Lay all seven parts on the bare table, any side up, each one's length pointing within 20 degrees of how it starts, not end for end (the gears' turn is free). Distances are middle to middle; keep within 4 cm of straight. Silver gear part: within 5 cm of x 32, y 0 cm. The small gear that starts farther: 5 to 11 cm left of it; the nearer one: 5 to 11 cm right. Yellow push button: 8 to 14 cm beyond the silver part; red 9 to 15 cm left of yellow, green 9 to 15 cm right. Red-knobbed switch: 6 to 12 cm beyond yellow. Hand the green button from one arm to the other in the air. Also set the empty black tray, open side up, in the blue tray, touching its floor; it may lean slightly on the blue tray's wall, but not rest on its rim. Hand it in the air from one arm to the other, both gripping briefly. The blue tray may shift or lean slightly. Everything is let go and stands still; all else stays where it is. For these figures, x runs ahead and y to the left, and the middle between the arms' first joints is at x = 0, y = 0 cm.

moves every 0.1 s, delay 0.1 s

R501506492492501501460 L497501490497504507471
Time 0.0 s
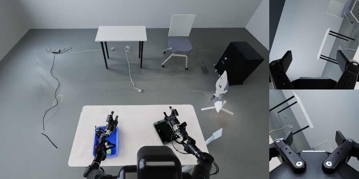C552 R570772405465495593544411512087e613745292 L456774397526488596466406498087e427759276

R501512484485503503460 L494503480494507514471
R502512480483503503469 L490503475493508517480
R502513479483503503488 L492503473493509516500
R503512480483504503500 L491502474494509516500
R502513480483503503500 L491503474493509517500
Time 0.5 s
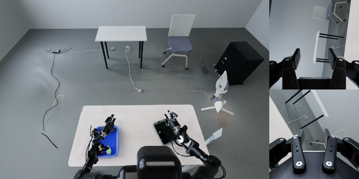C552 R570779396470522593550421535045e619741287 L452776385540508591492401512059e415752269

R502511480483503503500 L492503474493509517500
R503512480483503502500 L492502474493509516500
R501511481483503502500 L491503474493509516500
R501511481483504503500 L491502475493509517500
R501510482483503503500 L491502475493509517500
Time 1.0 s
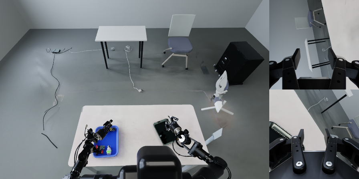C552 R571786385474550583557439555045e624736285 L448778372548534581524406525059e403738263

R502511481483503503500 L491501475494509517500
R502509482484504503500 L491501475494509516500
R501511482483503503500 L491502474493509516500
R501511482483503503500 L491502475493508517500
R503510483483504502500e501484510 L491501475493509517500
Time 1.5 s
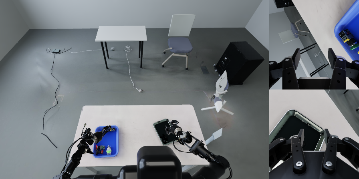C552 R572793375475573564563462568045e625732287 L444779359546557568554421530059e397722260

R502511482483504503500e500481512 L492501475493509516500
R504510483484503502500 L491501476494509516500
R504511483483503502500 L492501475494509516500
R504511483483503502500e495470519 L491502475493509516500
R504504493491502500500 L495501485496506510500
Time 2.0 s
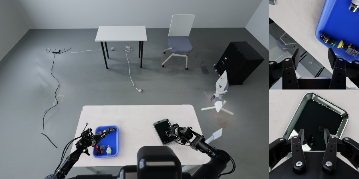C552 R572801364473588538569490572045e624723293 L440781346536577553579445528059e395710259

R503502496494502500500 L496500488497505508500
R501505491491502501500 L496501485496505510500
R501507490491501501500 L496500486496505510500
R501503495495501500500 L498500491497504506500
R500502497 L498500493498503504500
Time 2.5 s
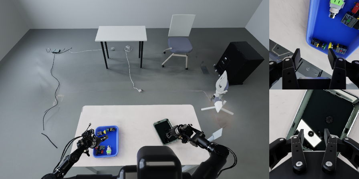C552 R573802360473592528571500570045e622716297 L438781340528585545588458524059e395705259

L498500492498502504500
Re497488505 L498500492498503505500
Re496485506 L498501492498503505500
R502498502 L498501493498503505500
L498500493498503505500e501491503
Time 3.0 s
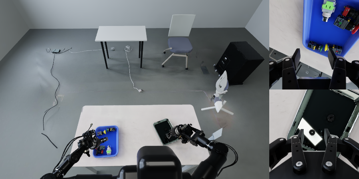C552 R573802360474592528571499570045e621713299 L436782336523588541592466522059e395703259

L500499496e501491502
Re497491504
Re497491504
R501499502
hold
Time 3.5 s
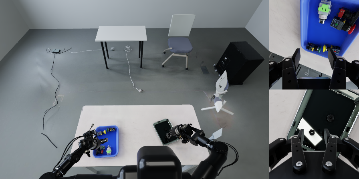C552 R573802360474592528571499570045e621711299 L436782335521589540593469520059e395701260

hold
hold
hold
hold
hold
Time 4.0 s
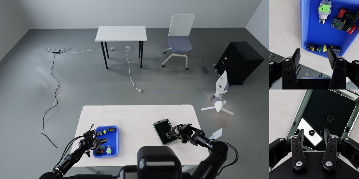C552 R573802360473592528571499570045e620711299 L436781335521589540593469520059e395702261

L503514496498501503500
L506528492497501507500
L509523493497501505500
Re496489504 L511523493497502504500
Re495487505 L509529492497502507500e503499528
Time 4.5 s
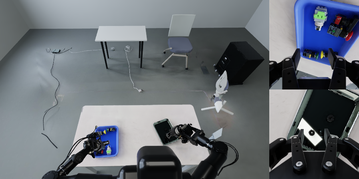C552 R572803360473592527571500570045e620711300 L438791333513592536595478521059e395708265

R501498501 L511533489496503509500
L506519496499503507500
R500513498 L504522498498503507500e509493536
R499524499e491503510 L505530497497503508500
R498529497e489506511 L506532497497503509500
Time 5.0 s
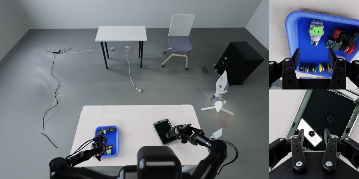C552 R572807360473592528571500570045e618710302 L441806328503595530598491519059e399707280

R500517498 L504519499498502506500e517497536
R500517499 L501516502499502504500
R500520500 L500518504500502503500
R500522498 L501520499499501502500
R500518498 L500517498499501502500e512503518
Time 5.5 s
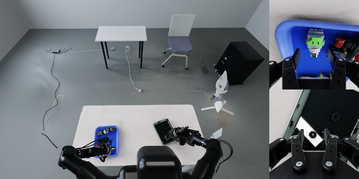C552 R571817360473592528571500570045e615715304 L442816328497596528599498517059e405709294

R501514499 L500513499e513499519
R501511500 L500509503
R501509500 L500508502
R501508499 L500508500
R501507500 L500508499e510498512
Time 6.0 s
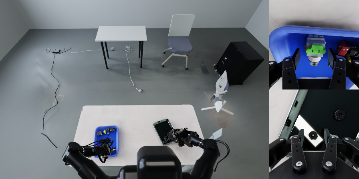C552 R571822360473592528571500570045e613718306 L442821328496596527599500516059e409710299

R501507500e494499505 L500508500e512497515
R501507500 L499506503
R501504501 L500504502
L500502500
Le505498505
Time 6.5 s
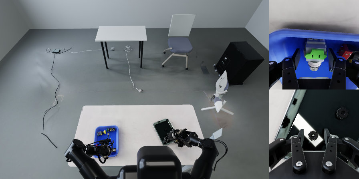C552 R571825360473592527571500570045e612719307 L442824328496596527599500516059e412710303

Le505498505
hold
hold
hold
hold
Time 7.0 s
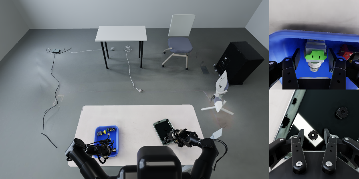C552 R572825360474592528571499570045e612719307 L442824328496596527599500516059e413710303

hold
hold
hold
R500500500500500500460 L500500500500500500460
R500500500500500500460 L500500500500500500460
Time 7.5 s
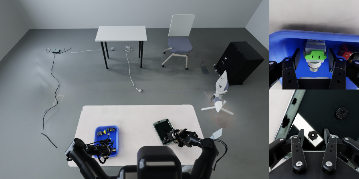C552 R572825360474592528571499570032e612719307 L442824328496596527599500516047e413709304

R500500500500500500468 L500500500500500500460
R500500500500500500480 L500500500500500500460
R500500500500500500480 L500500500500500500460
R500500500500500500480 L500500500500500500460
L500485500
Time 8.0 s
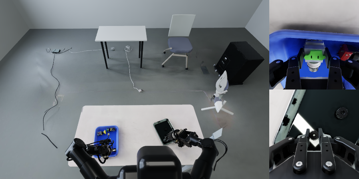C552 R572825360474592528571499570021e612719307 L442824328496596527599500516044e413708303

L501470500
L501471502
L514478503e509480507
L527482503500500498490e518483516
L535481504501502497490
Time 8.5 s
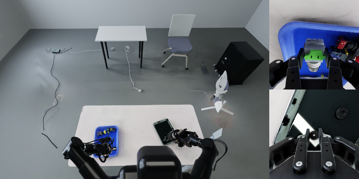C552 R572825360474592528571499570021e612719307 L447812328496596526599499517044e414701304

L522488503
L524496502500501498490
L531501502500500498490e527499521
L539501503501501497490e534500524
L526500503
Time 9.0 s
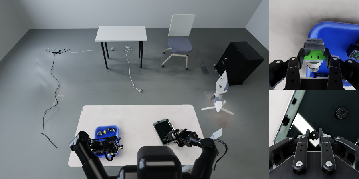C552 R572825360474592528571499570021e612719307 L462810329500596527598495517044e423699312

L527501503500501498490
L532502503500500497490
L538503503501500497490e534502516
L526502501e532496513
L527501504501502499490
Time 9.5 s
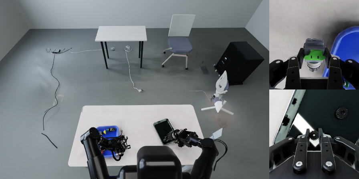C552 R572825360474592528571499570021e612719307 L477811330504596528598491517045e436701318

L532502503501501498490
L539502502501501497490
L527502500e528497506
L527503501500500498490e530496505
L531503505501501498490
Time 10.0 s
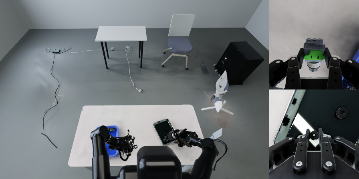C552 R572825360474592528571499570021e612719307 L491812331507596528598488517045e449703322

L538504504501501497490
L527503501
L521509500500500498490
L518513501e518510500
L518514500500500498490e518510500
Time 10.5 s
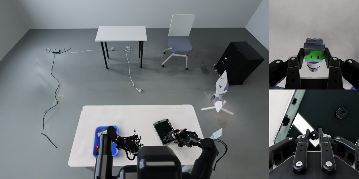C552 R572825360474592528571499570021e612719307 L504816333510595529597484517045e458707323

L514511501
L510509500
L506508499
L503509498
L501509499
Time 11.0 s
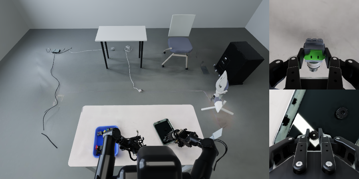C552 R572825360474592528571499570021e612719307 L509820333511595530597483516045e464711323

L501508499
L502507500
L502508499
L501505499
L500503499
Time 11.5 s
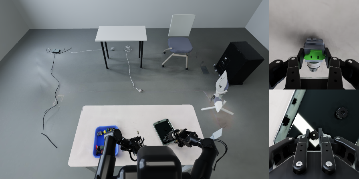C552 R572825360474592528571499570021e612719307 L509824333511595530597483516045e465714322

hold
hold
hold
hold
L500500499500501499534
L500500500500500499534
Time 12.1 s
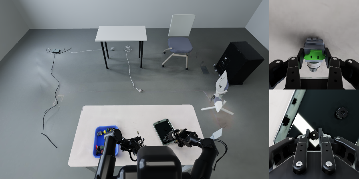C552 R572825360474592528571499570021e612719307 L510824333512595530597482516048e465714322

L499500499499500500529
L500500500499500500511
hold
hold
hold
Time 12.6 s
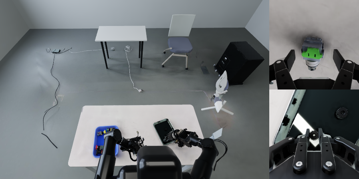C552 R572825360474592528571499570021e612719307 L510824333512595529597483516077e464712322

hold
L497485499
L494470499
L495475500
L485483500502501501500
L473484497502502502500
L469483498502502503500
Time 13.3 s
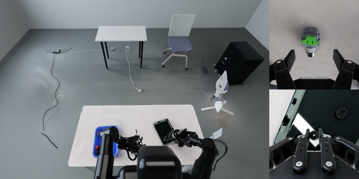C552 R572825360474592528571499570021e612719307 L503813332512595530598483515077e458704323

L467489498502501502500
L464495498502501502500
L461498496502501502500
R498490499 L462498497502502502500
R495480497 L461499496501502502500
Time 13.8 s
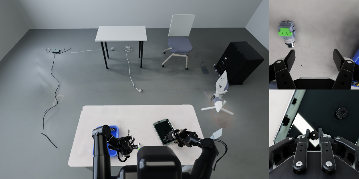C552 R571824359473592527571500570021e612718307 L486810332510594534598486511077e448698321

R495475498 L462499497501501502500
R486480494 L461500496502501503500
R477486488500499500490 L462499496502501503500
R470489484 L462499495501501502500
R470493484500498501490 L462499497502501502500
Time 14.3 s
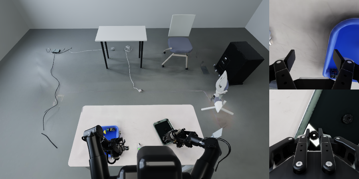C552 R563815355474593527571500571021e613714307 L467809330508592537599489507077e438694318

R468498483 L461500496501501502500
R468501482 L462499496501501502500e472496486
R467502481500498500490e485501511 L461499496502501502500e470497484
R467502481e483501512 L460500494501500502500
R468502482 L461500494501500502500
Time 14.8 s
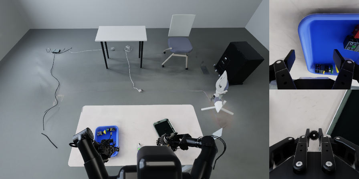C552 R547815346473592527570499572021e608715310 L449809329506591540600491504077e426691311

R467502482500498500490 L461499498502501503500
R466503481 L461499498502501503500e475497480
R468503482499498501490 L463499497e473497477
R479502488 L474500497501499501500
R485506492e486502507 L480500498
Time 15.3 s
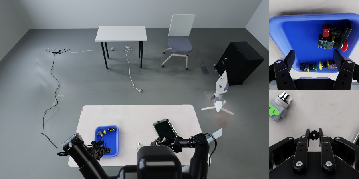C552 R533816338472592526568500573021e600719314 L432808328504590543600494502077e416689303

R487510493e484503507 L480500498501501501500
R488510493 L478500498
R490508495 L483500498501500502500e487500486
R493507495 L487500498e487501486
R497507497 L490500498
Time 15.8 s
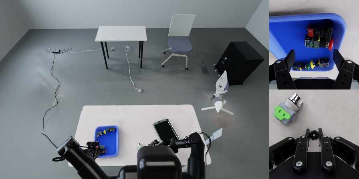C552 R528820336472592526568500574021e594721316 L424808327503590544600496501077e412688299

R499508498 L491500499
R500508499e493500503 L491501499500501500500
R500508499e492499503 L491500499
R500507500 L491501497
R500506500 L493500498500500501500
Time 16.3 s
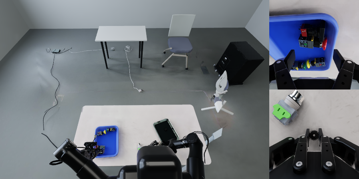C552 R528824335472592526568500573021e592722317 L420808327504589545600496500077e410688296

R500504499 L496501499e495501494
L498501499e496501494
hold
hold
hold
